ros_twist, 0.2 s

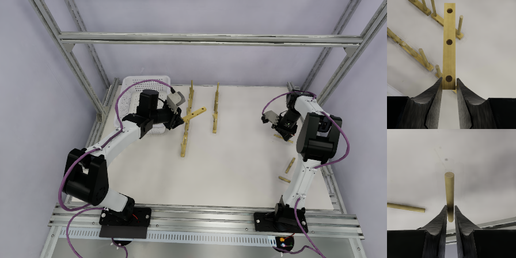R 375 -392 51, -3 8 -100, 91 -40 -6, 8. L 363 100 195, 51 -72 -47, -81 -59 1, 18. Camera -181 15 928, 56 3 -83, 4 -100 -1

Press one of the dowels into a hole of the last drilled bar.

right_twist: {linear: {x: -0.003, y: 0.082, z: 0.120}, angular: {x: 0.67, y: -0.17, z: -0.19}}
right_gripper: {position: 0.000}
left_twist: {linear: {x: 0.000, y: 0.000, z: 0.000}, angular: {x: 0.00, y: 0.00, z: 0.00}}
left_gripper: {position: 0.000}
